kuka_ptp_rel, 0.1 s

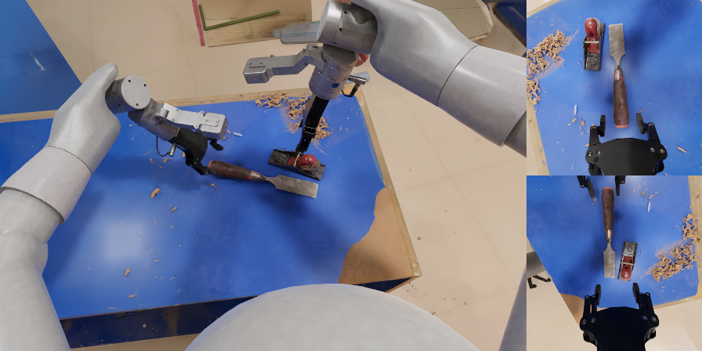R joints 117 20 -124 -67 60 48 67, 504 -94 185, -3 18 -98, 96 -27 -8, 59. L joints -83 27 95 -49 -32 -7 -74, 532 107 71, -7 -53 -84, -94 31 -12, 56. Camera 108 29 779, 46 -5 -89, -10 -100 0

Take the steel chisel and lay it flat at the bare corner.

R: GRIP(59.8)
L: PTP_REL {A1 0.47, A2 -0.65, A3 0.11, A4 0.57, A5 0.14, A6 -0.08, A7 0.47}
L: GRIP(56.1)
